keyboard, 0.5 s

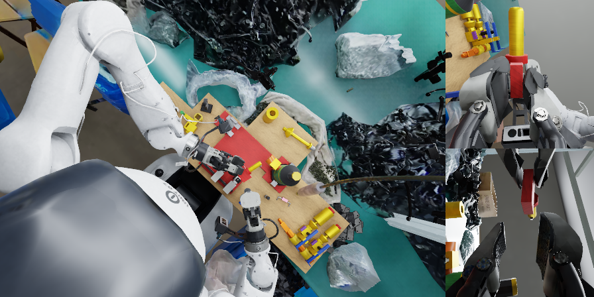R 79 732 -74, -18 -15 97, 0 -99 -16, 29. L 53 712 -4, 91 4 -42, -8 -96 -26, 11. Camera 985, 0 100 8, 100 0 0

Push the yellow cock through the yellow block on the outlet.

R> a4 r4 w6 i5 e2 l3 x1 L> x11
